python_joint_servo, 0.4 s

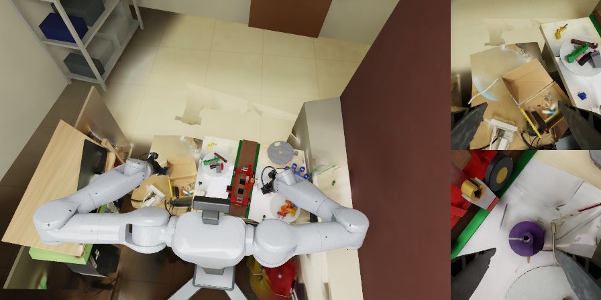R joints -22 -15 -12 -113 89 44 -17, 347 -254 62, 23 13 -96, 49 -87 0, 69. L joints 54 12 -28 -130 -98 29 18, 353 301 183, 53 -15 -83, -26 -97 0, 83. Camera -155 -47 1355, 48 3 -88, 10 -99 2
right.servo_j([-0.377, -0.259, -0.216, -1.974, 1.554, 0.776, -0.296])
right.gripper.move(0.069)
left.servo_j([0.937, 0.210, -0.493, -2.271, -1.708, 0.504, 0.313])
left.gripper.move(0.083)

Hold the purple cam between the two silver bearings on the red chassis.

right.servo_j([-0.392, -0.303, -0.231, -1.925, 1.540, 0.752, -0.283])
right.gripper.move(0.067)
